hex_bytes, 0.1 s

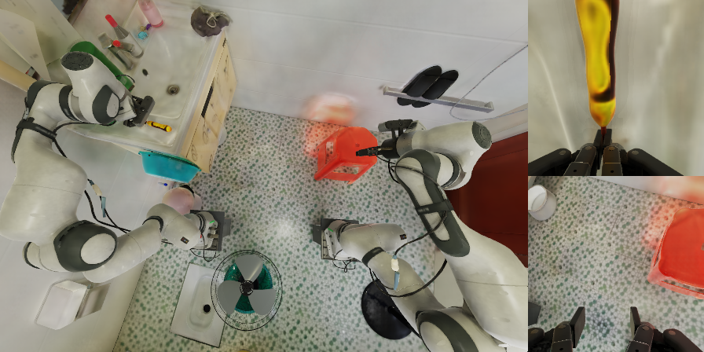R 403 718 269, -28 93 24, 95 24 18, 52. L -583 683 426, -23 97 8, -33 0 -94, 6. Camera 1543, -4 97 23, 100 4 0

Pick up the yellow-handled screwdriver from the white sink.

83C7638328AC7867C86B37F28026F98108077F3FFF
